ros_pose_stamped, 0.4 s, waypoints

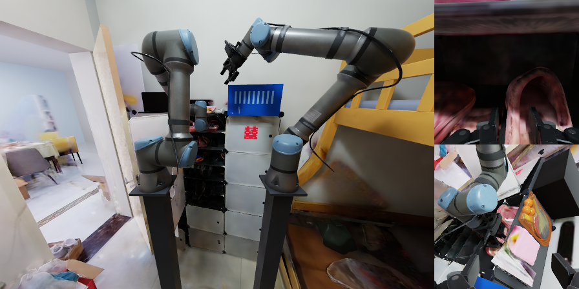R 356 -33 526, 48 57 -67, 67 26 70, 88. L 600 85 203, 99 -12 -12, -12 -99 0, 40. Camera -562 6 387, 95 0 -30, 0 -100 0
right_pose: {position: {x: 0.3564, y: -0.0331, z: 0.5262}, orientation: {x: 0.456, y: 0.791, z: 0.401, w: 0.070}}
right_gripper: {position: 0.0876}
left_pose: {position: {x: 0.5997, y: 0.0852, z: 0.2028}, orientation: {x: 0.749, y: -0.045, z: 0.660, w: 0.037}}
left_gripper: {position: 0.0401}

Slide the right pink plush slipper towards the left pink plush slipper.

right_pose: {position: {x: 0.3565, y: -0.0330, z: 0.5262}, orientation: {x: 0.456, y: 0.791, z: 0.401, w: 0.070}}
right_gripper: {position: 0.0873}
left_pose: {position: {x: 0.6210, y: 0.0828, z: 0.1996}, orientation: {x: 0.743, y: -0.046, z: 0.667, w: 0.037}}
left_gripper: {position: 0.0407}
